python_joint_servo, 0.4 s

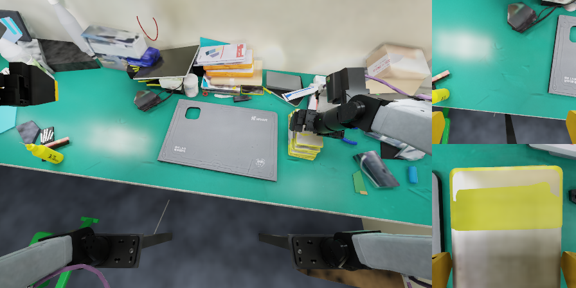R joints 4 90 55 -32 6 13, 351 -303 77, 40 -8 -91, -18 -98 1, 84. L joints 12 76 97 -82 7 11, 276 347 313, 49 -3 -87, -2 -100 2, 92. Camera 58 1 552, 43 0 -90, 1 -100 0
right.servo_j([0.073, 1.569, 0.965, -0.551, 0.107, 0.226])
right.gripper.move(0.084)
left.servo_j([0.204, 1.326, 1.696, -1.437, 0.128, 0.184])
left.gripper.move(0.092)

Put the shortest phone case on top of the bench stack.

right.servo_j([0.070, 1.571, 0.961, -0.546, 0.104, 0.220])
right.gripper.move(0.072)
left.gripper.move(0.093)
